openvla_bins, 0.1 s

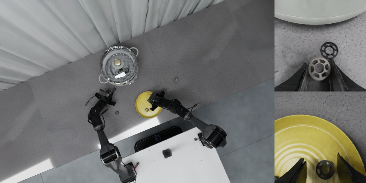R 91 48 1158, -55 -16 82, 56 -80 22, 36. L -186 9 1175, 32 -58 75, 89 46 -2, 25. Camera 1185, 0 -7 -100

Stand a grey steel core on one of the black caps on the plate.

134 128 122 128 132 124 95 128 128 124 129 127 128 0
